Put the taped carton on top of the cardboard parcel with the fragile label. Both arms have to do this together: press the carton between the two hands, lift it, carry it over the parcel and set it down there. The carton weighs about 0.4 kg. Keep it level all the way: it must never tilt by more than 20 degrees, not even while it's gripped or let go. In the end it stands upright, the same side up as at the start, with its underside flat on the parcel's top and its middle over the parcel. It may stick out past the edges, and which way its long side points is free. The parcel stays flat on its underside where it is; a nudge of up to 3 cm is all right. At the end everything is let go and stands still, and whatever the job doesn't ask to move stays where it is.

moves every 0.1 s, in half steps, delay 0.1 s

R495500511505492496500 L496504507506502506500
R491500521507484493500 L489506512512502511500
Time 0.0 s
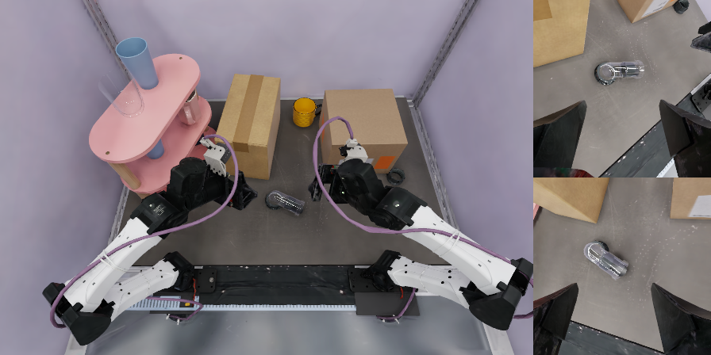C560 R533686349467560573593533515085 L478678344564547561577464447085

R483498537515472488500 L481512521522504522500
R473494552522464486500 L475516531531506530500
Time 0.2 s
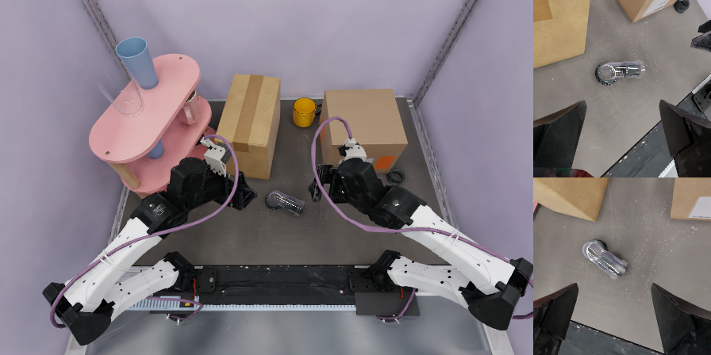C560 R533687349466561572594531518085 L477678344564547561577466445085

R463488559527456484500 L468520537537506534500
R459482562532450485500 L467518543541506536500
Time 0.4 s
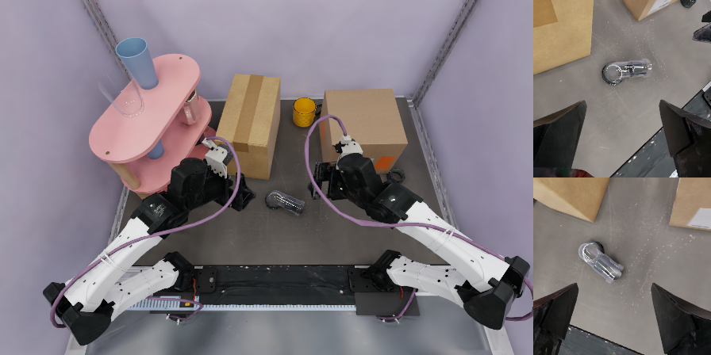C560 R532688353464561571593526525085 L476680346562548562578474443085

R457478565535448487500 L466514544543508536500
R457472565537446488500 L467506546546508535500
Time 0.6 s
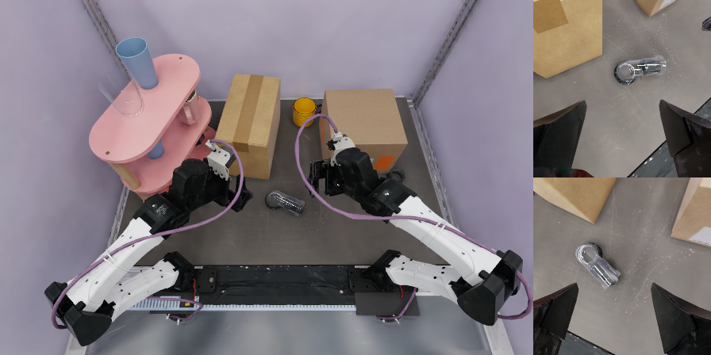C560 R530689357460560569591521535085 L474683348559549564578485440085

R454468566538446489500 L465502546549510535500
R453466567540444490500 L466500544549510535500
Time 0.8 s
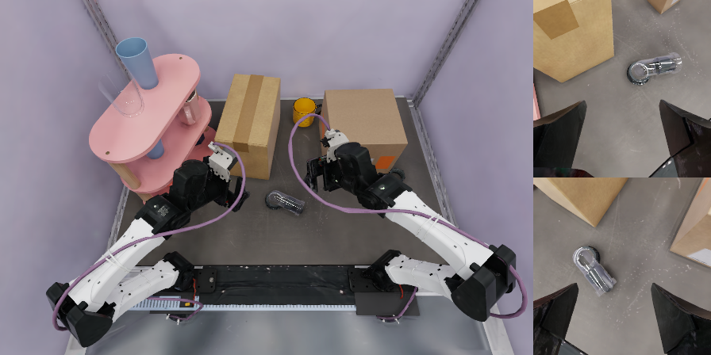C560 R529690361455559567588515545085 L471685350556549567578497437085

R452458569542444492500 L465498546549510535500
R453448572545444494500 L467496546549510535500
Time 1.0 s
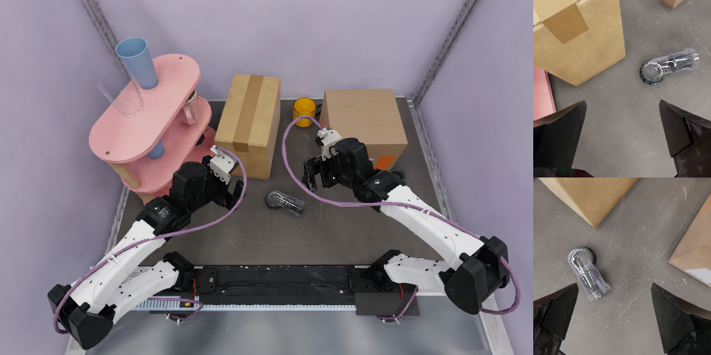C560 R527693364450558564582510556085 L469686352554547570576509436085

R451440573548444496500 L469498547549510535500
R450434575550444497500 L470496545548510536500
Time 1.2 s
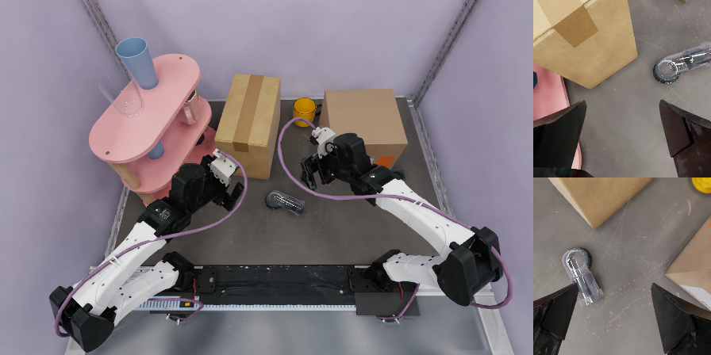C560 R525694368445557560576504565085 L466688355552545573573521435085

R451436573550444497500 L470494545548510536500
R451440573549444499500 L470492545549512535500
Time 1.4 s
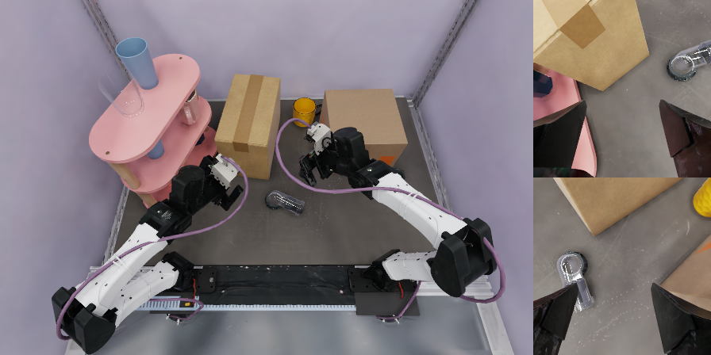C560 R523693373439555557567498574085 L464690357550543575569532436085

R453442572549444499500 L469492547549512535500
R455446571549444499500 L470492545549512535500
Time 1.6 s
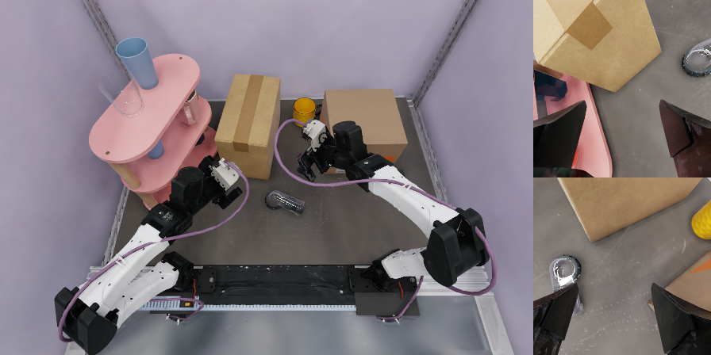C560 R521693377434553553558492581085 L461691360548541578565544438085

R456446569549444499500 L476488544549514535500
R457448568549444499500 L482486541549518535500
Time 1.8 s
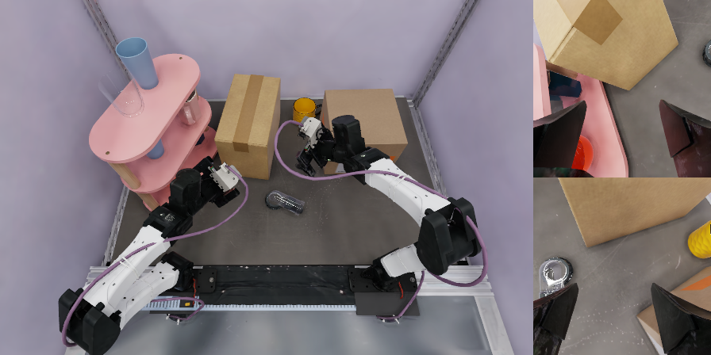C560 R519693382429551549548485586085 L458693363545538581560555441085

R460452567548444500500 L484486542549518535500
R461454566548444500500 L486488543548518536500
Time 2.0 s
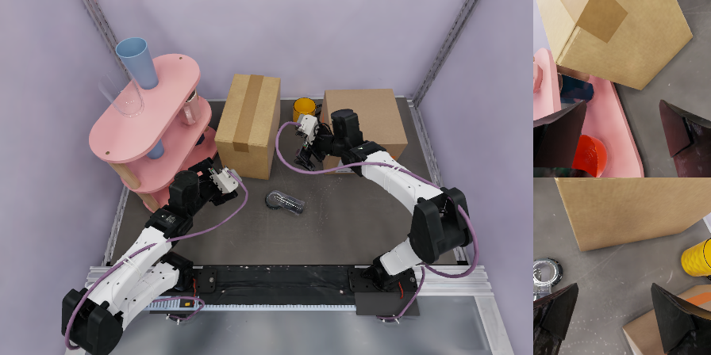C560 R517693386424549544538478590085 L456694365544535583553564445085

R465460563548444500500 L488490543548520536500
R467462560546444499500 L490488544548520536500
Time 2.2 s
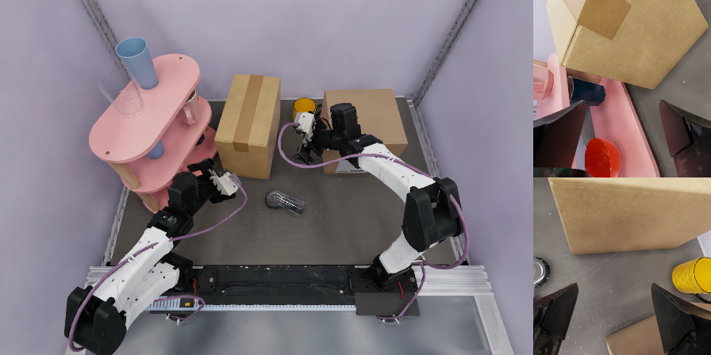C560 R515693391420546538527471592085 L454695368543532584546573449085

R468468556543444500500 L491484542548520536500
R471476551542444499500 L493482543549520535500
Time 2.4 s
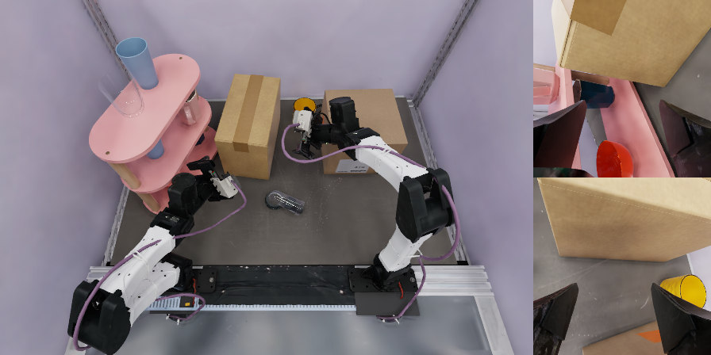C560 R513692396417544533516462591085 L452697371543529585537580454085

R474484547539444499500 L496480543549520535500
R478490543537444498500 L496480543551520536500
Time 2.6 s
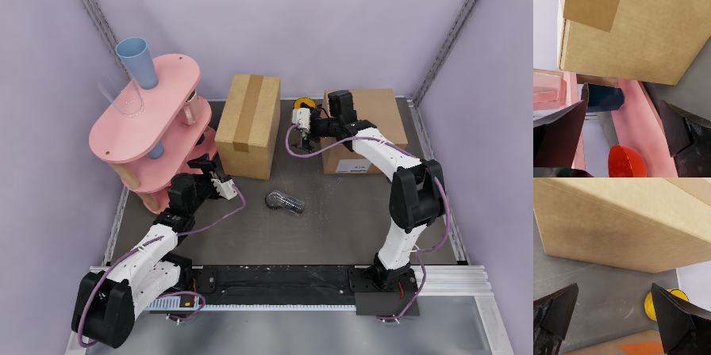C560 R512692401414542527506454589085 L450699374543527586528587459085

R479492539533446498500 L500476540549520535500
R485492531529450500500 L501470534547520531500
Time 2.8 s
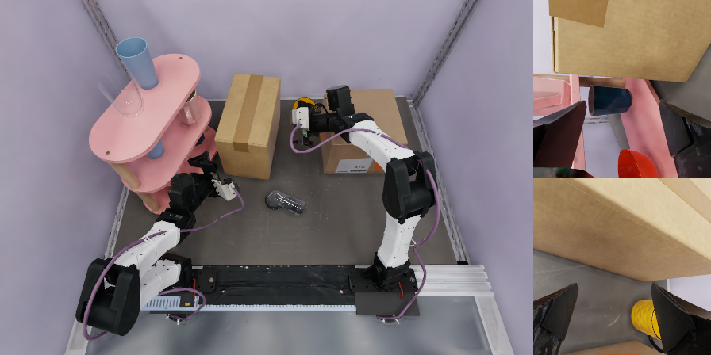C560 R510693406412542521495447585085 L449701377544525586520591464085

R488492518523456501500 L505466529543518526500
R490490501515468503500 L507462519537514517500
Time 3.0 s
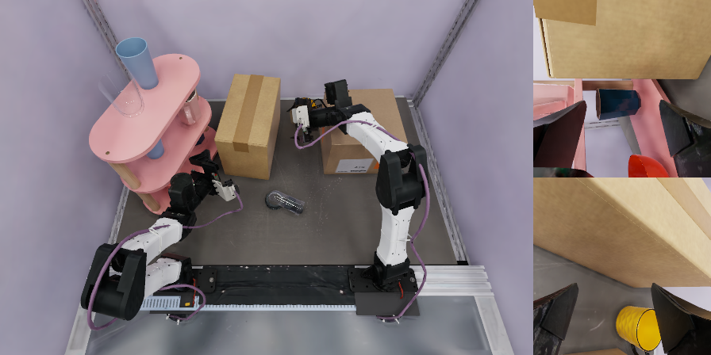C560 R510694410411542515485442580085 L448702380545522587511595470085

R492490497512472503500 L507468514532512514500
R492488497509476504500 L505474511526510512500
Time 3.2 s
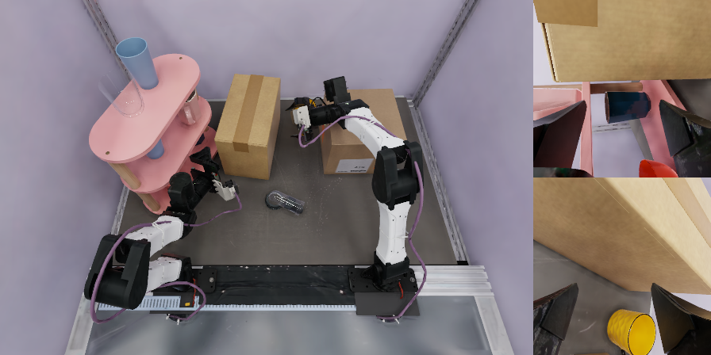C560 R509695412410543510480439577085 L448701382547518587506597476085

R491484506511476505500 L502480511523510513500
R493490507508478506500 L502486511520508513500
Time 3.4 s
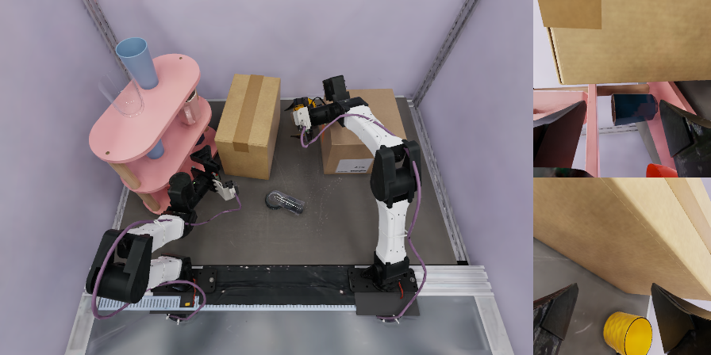C560 R509695412410543508476437574085 L448700383547516587504598480085

R497494505507478504500 L502488511520510513500
R495494504506478506500 L503488509520510513500
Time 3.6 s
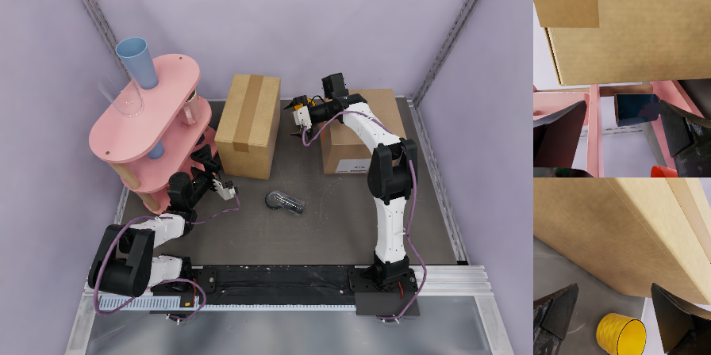C560 R509695414410543505473435571085 L448700384548515587501599483085

R497490498503482507500 L503486507518508509500
R497486491500486507500 L505482503516506506500
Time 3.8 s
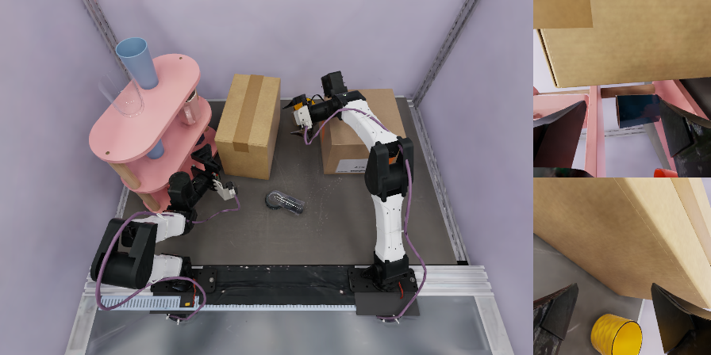C560 R508696416410544503470433568085 L448701385548514586498599485085

R497484486497490508500 L506482499512506503500
R496478488499492509500 L504484498511504502500
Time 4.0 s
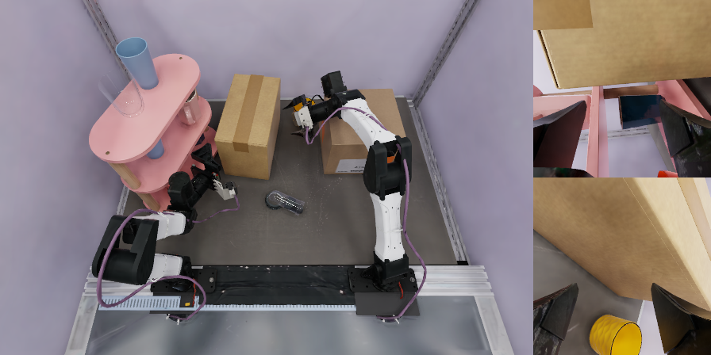C560 R509697415410544501468434568085 L448700386549513586496599487085

R496478492499494509500 L505490496508504503500
R496480492499494509500 L504492498506504502500
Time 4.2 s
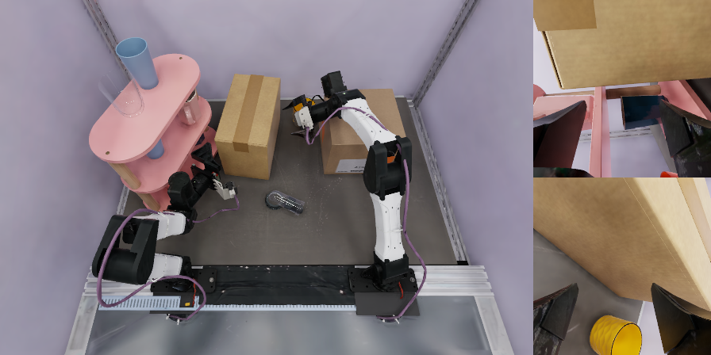C560 R509697415410544500468433567085 L448699386549512586496599489085

R496482495498494506500 L504496498
R498486496499496504500 L502498497
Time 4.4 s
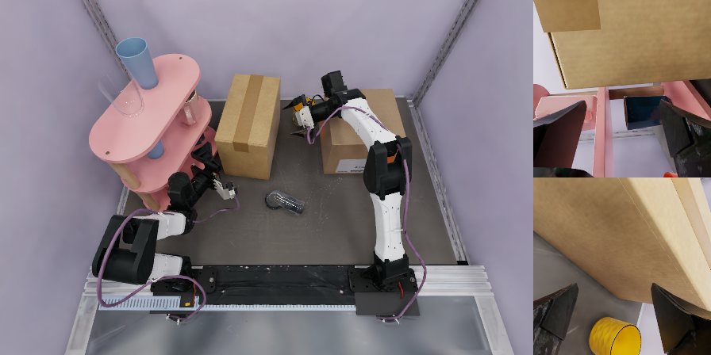C560 R508696414410543499468433567085 L448698386550510586496599491085

R499496497
R501506496
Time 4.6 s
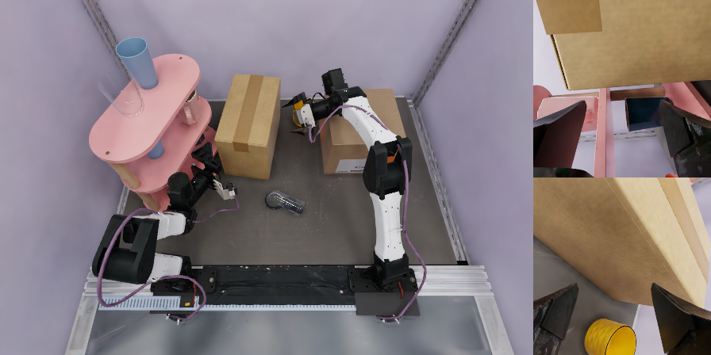C560 R508694415409541499468432566085 L448698385551510586495600491085

R499508497
R501508498
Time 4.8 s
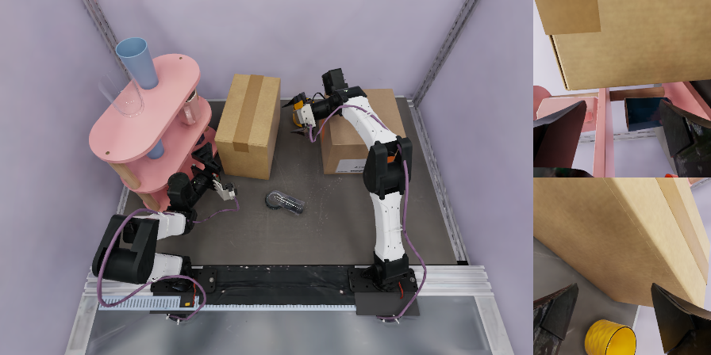C560 R508693414409541498468432566085 L448699385551510586495599491085

R501508498
R501508498
R501508498
R501508498
R501506498
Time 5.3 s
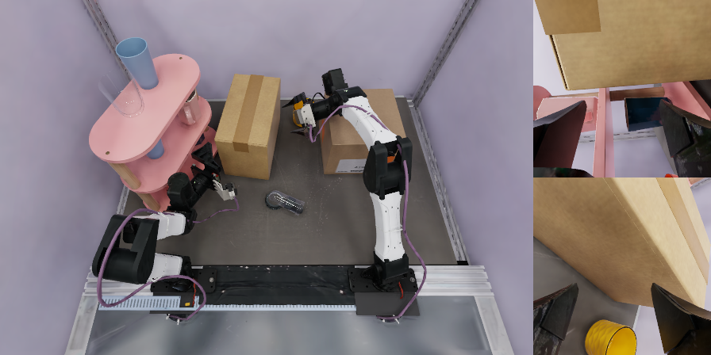C560 R508694414409541498468432566085 L448699385551510586495599491085

R500504500
hold
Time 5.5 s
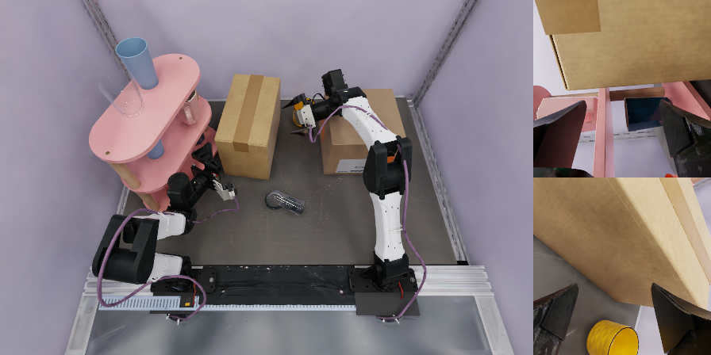C560 R508694414409541498468433567085 L448699385551510586495599491085

hold
hold
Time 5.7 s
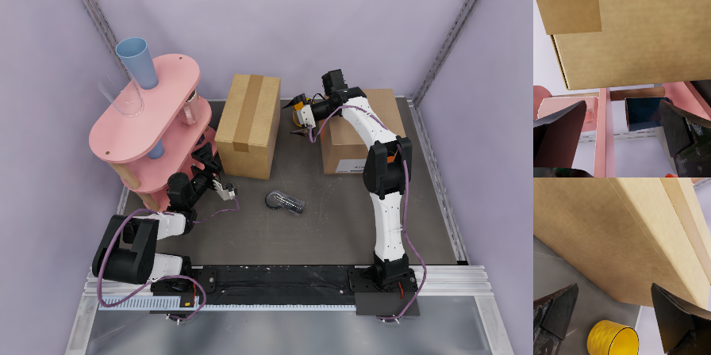C560 R508694414409541498468433567085 L448698385551510586495600491085

hold
hold
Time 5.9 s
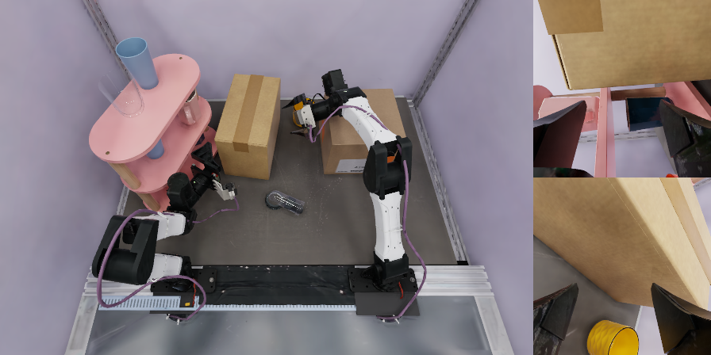C560 R508694414409541498468433567085 L448698385551510586495600492085

hold
R501506506 L505508518
R502512508 L510514535
R502518511 L514518555
R504524512 L519508570
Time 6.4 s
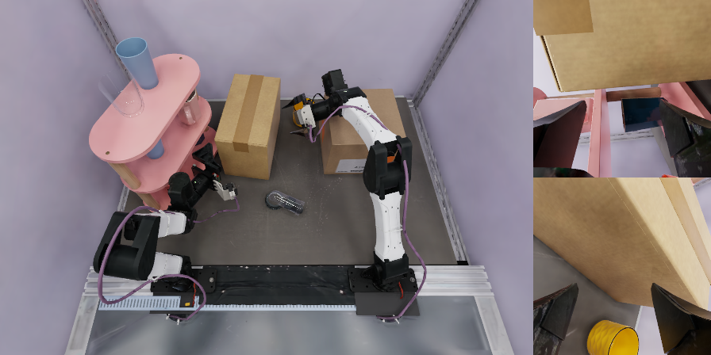C560 R508694414409541498468433567085 L449702387551513585495599488085

R504522512 L520484557511500498500
R502516511 L525472535514504497500
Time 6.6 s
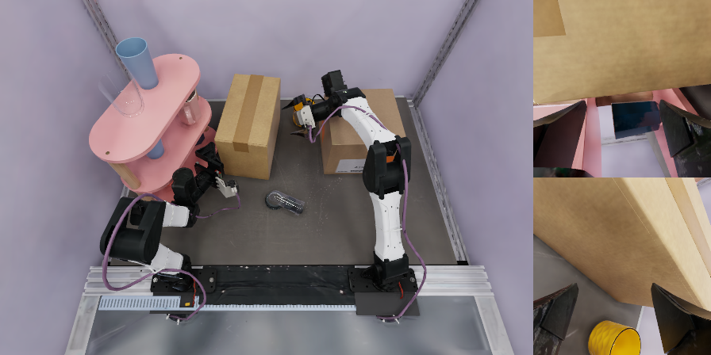C560 R508696414409541497468433567085 L449705391550516585494599485085

R501510510 L545470508514512497500
R501506510 L560474496511518498500
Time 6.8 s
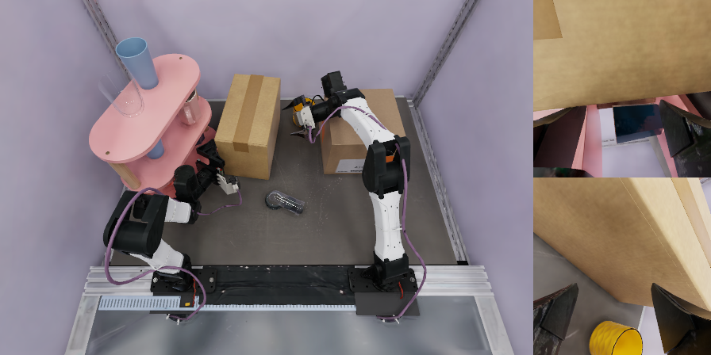C560 R508697415409541497468433567085 L450705393550515585494599486085

R496506507 L585476484509528497500
R491504506502498501500 L598480476508534496500
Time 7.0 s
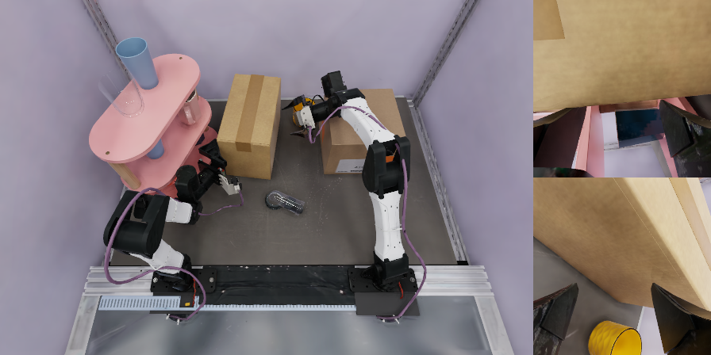C560 R508697415409541497468433567085 L453704392553514584494599488085

R492504504 L581480479508530496500
R487502506502498504500 L575480473508528496500
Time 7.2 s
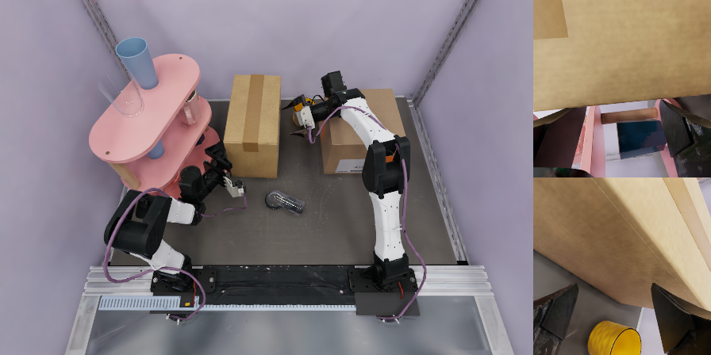C560 R508697415409541497468433567085 L459704390559513580494599488085

R483494508501496506500 L570480467507526497500
R483490511503496507500 L577480460507522497500
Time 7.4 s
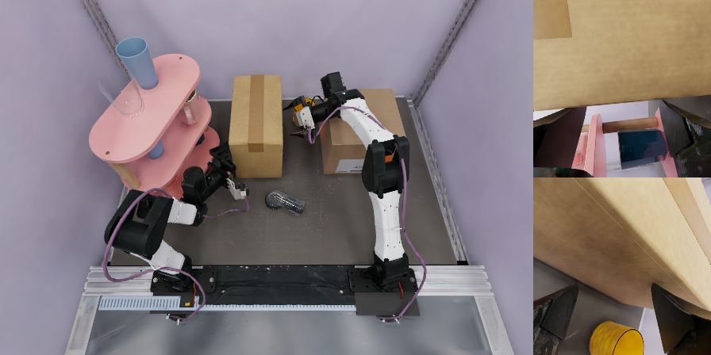C560 R508698415409541497468433567085 L463704389562513577493599488085

R482492512501496506500 L580480452509520497500
R481490507499496504500 L564482461507514497500
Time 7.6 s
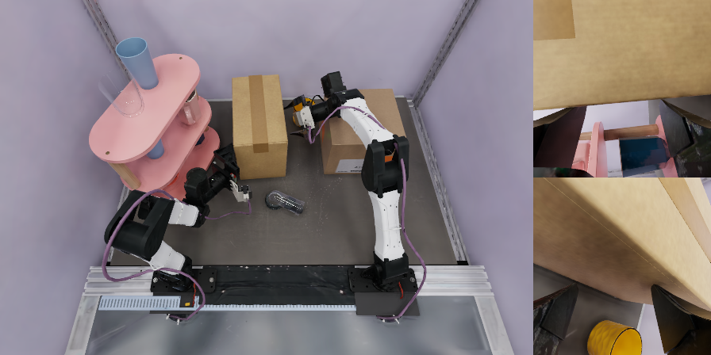C560 R508698416409541498468433567085 L467704386566513574493599489085

R481488504499494504500 L553482470507508497500
R478486500499494504500 L540482479507504497500
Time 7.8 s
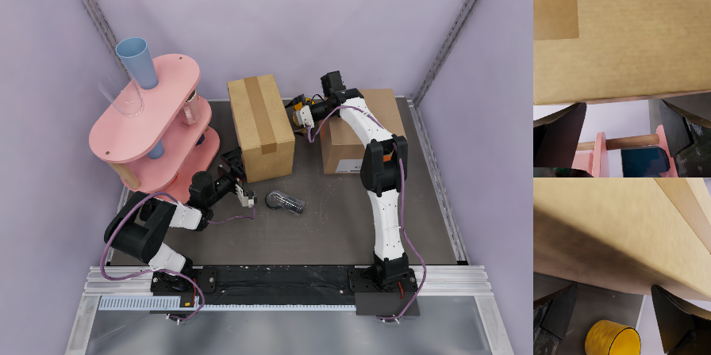C560 R508699418409541498468432567085 L472703383569512572492599490085

R479486498498494503500 L539482478507502497500
R479486496497494505500 L535482480505502496500
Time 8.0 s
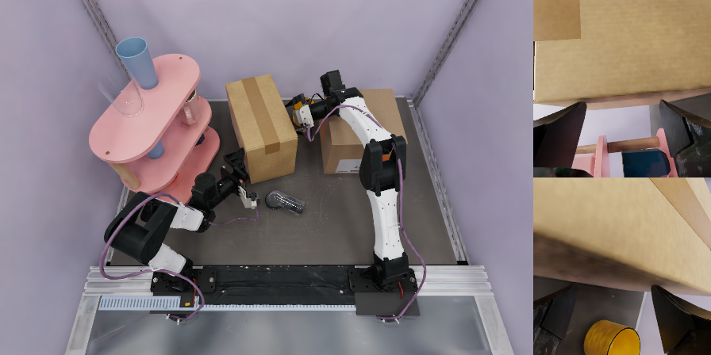C560 R508699419409541498468433567085 L475703382569512571492599490085

R478486493497494505500 L531482482506502494500
R478486493498494506500 L528482487506502494500
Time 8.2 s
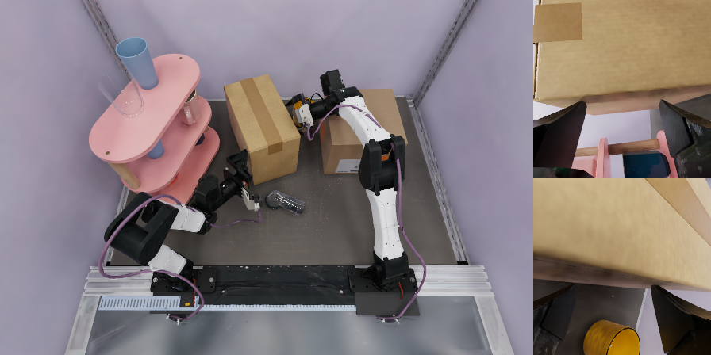C560 R508699419409541498468433567085 L477703380569513571492599491085

R477484492499494504500 L527482489506500494500
R477484492499494504500 L527482489506502494500
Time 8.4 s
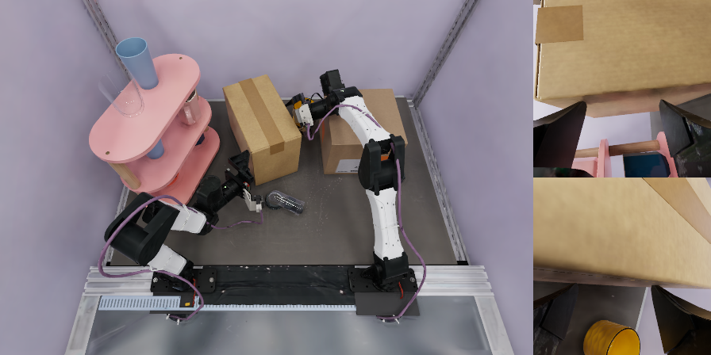C560 R508699419409541498468433567085 L478703379569513571491599491085

R476484493499494504500 L529482488504502493500
R477484492499494504500 L523482491504502493500
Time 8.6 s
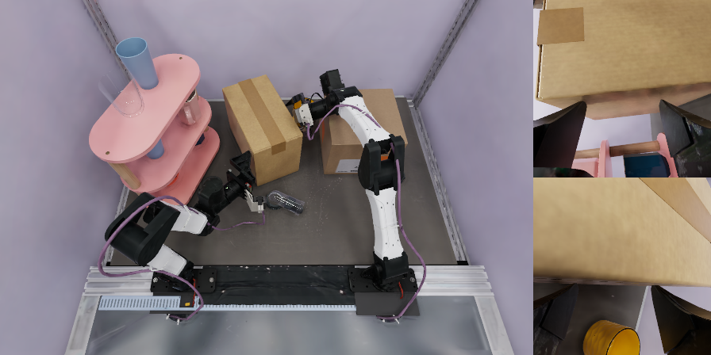C560 R507699419409541498468433567085 L479703379569513571491599491085

R477484492499494504500 L519482493504502493500
R475484491499494504500 L518482495504502493500
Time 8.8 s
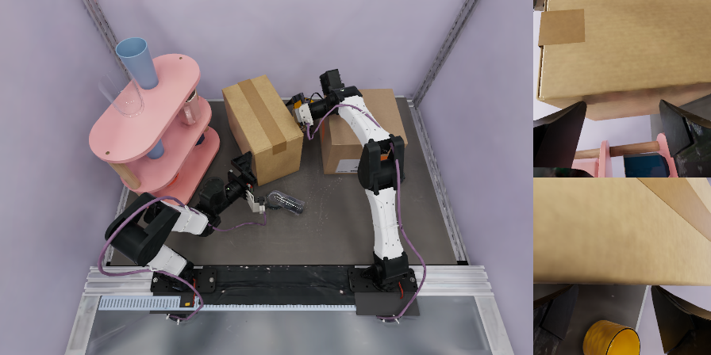C560 R507699419409541498468433567085 L480703378569513572491599491085

R475484491499494504500 L515482496504504493500
R478484490501494506500 L515482496504504493500
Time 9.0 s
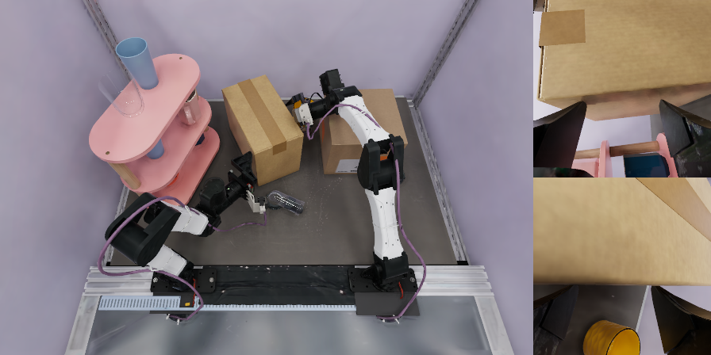C560 R507699420409541498468434568085 L480703378569513572491599491085

R481486490501496506500 L514482497506504494500
R485486490499496504500 L511484498505502496500
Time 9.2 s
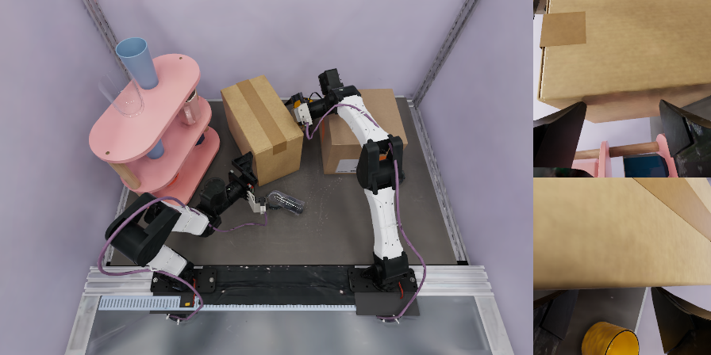C560 R507699420409541497468433567085 L481703378569512571492599491085

R487486491499496504500 L507484500505502496500
R488488492499496504500 L503488502
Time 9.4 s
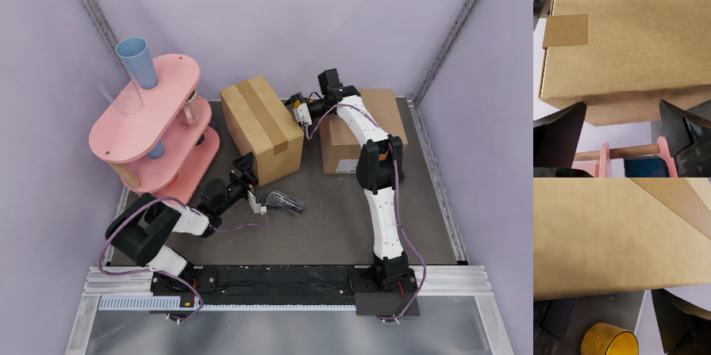C560 R506699420409541497468433567085 L482702377570511571493599491085

R491488492 L499490504
R491490492 L499492504
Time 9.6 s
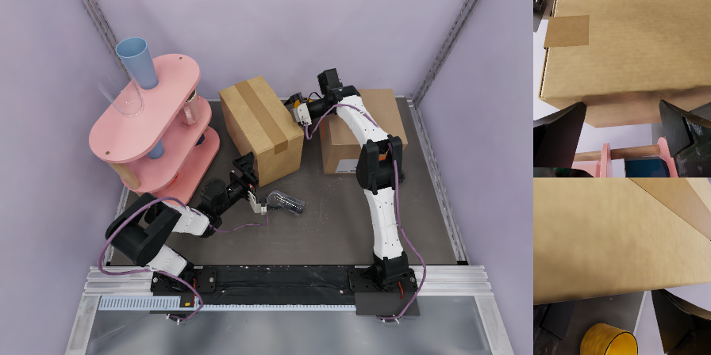C560 R506698420409541497468433567085 L482702377570511571493599492085

R493490493 L499494504
R493490493 L501496503
